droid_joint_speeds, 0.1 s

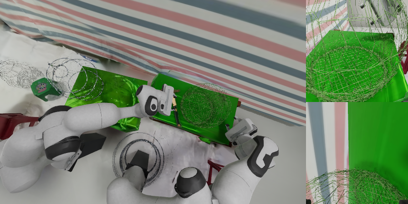R joints -54 60 6 -65 62 114 32, 606 -770 131, 72 47 -51, -55 -6 -83, 78. L joints -36 57 -15 -71 -66 159 142, 585 -350 158, 16 -80 -58, -98 -19 0, 77. Camera 384 -265 900, 20 7 -98, 36 -93 0

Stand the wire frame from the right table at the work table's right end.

[-0.01, 0.00, 0.01, -0.01, 0.00, 0.00, 0.00, 0.00, 0.01, -0.01, -0.01, -0.02, 0.00, 0.01, 0.00, 0.00]
